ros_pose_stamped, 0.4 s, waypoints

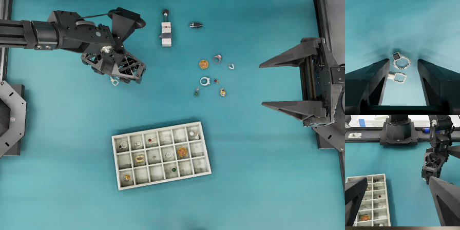R 4 -181 273, 1 100 -9, 100 -1 0, 64. L 118 130 13, -1 1 -100, -37 -93 -1, 29. Camera -152 -8 794, 20 0 -98, -2 -100 0
right_pose: {position: {x: 0.0043, y: -0.1806, z: 0.2732}, orientation: {x: -0.525, y: -0.519, z: -0.479, w: 0.475}}
right_gripper: {position: 0.0638}
left_pose: {position: {x: 0.1178, y: 0.1296, z: 0.0126}, orientation: {x: -0.982, y: 0.188, z: 0.006, w: 0.005}}
left_gripper: {position: 0.0289}

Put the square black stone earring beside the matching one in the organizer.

right_pose: {position: {x: 0.0043, y: -0.1806, z: 0.2734}, orientation: {x: -0.524, y: -0.519, z: -0.480, w: 0.475}}
left_gripper: {position: 0.0084}
